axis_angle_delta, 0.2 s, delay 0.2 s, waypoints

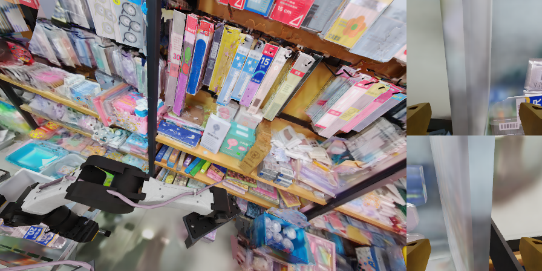R 176 190 -149, -15 -15 -98, -64 -73 21, 75. L 406 460 -149, 12 -8 -99, -65 -76 -2, 75. Camera -73 3 563, 54 -47 -69, -45 -86 23

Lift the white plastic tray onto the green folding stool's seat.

right position: 0.0 0.0 3.5; rotation: 0.08 -0.84 0.54 1.2; gripper: 7.5
left position: 0.5 0.9 4.0; rotation: 0.23 -0.21 0.95 1.7; gripper: 7.5
